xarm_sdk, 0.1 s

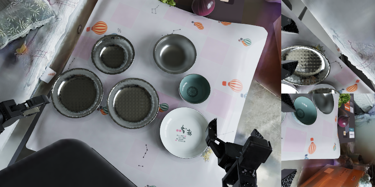R 383 -219 157, 83 13 -55, 15 -99 -1, 82. L 198 366 75, 54 -22 -81, 63 -53 56, 26. Camera 167 -12 902, 23 10 -97, 41 -91 0
right.set_servo_cartesian([383.5, -219.1, 156.6, -179.4, -56.7, 8.2])
right.set_gripper_position(850)
left.set_servo_cartesian([198.1, 366.1, 74.6, 145.2, -8.2, 55.8])
left.set_gripper_position(271)

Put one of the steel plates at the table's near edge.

left.set_servo_cartesian([203.1, 364.1, 68.4, 145.1, -8.3, 55.9])
left.set_gripper_position(254)
